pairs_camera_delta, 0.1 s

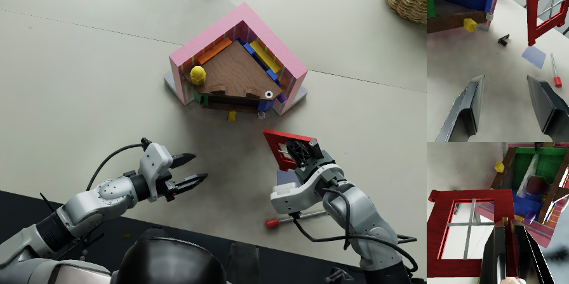R 139 8 803, -41 -53 74, -38 -64 -67, 6. L -31 47 881, 86 -31 40, 49 70 -52, 45. Camera 936, 0 -25 -97

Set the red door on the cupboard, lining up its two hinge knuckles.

R: position x=-23 y=+4 z=+9 rotation rx=+1.1 ry=-1.3 rz=-11.4 grip=-6 | L: grip=-1
